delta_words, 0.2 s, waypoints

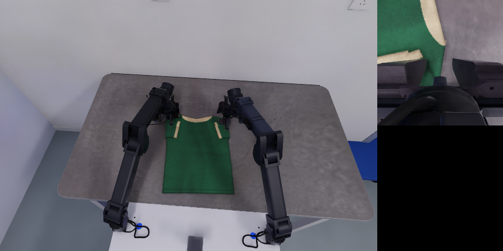R 166 943 686, -37 86 34, 2 -36 93, 41. L -50 954 698, 37 91 18, -2 20 -98, 13. Camera 972, 1 83 55, 100 -1 0

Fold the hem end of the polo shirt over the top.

R left 1 up 10 away 3 tipaway 2 tipleft 1 open 1 L left 2 down 5 tipleft 1 close 13
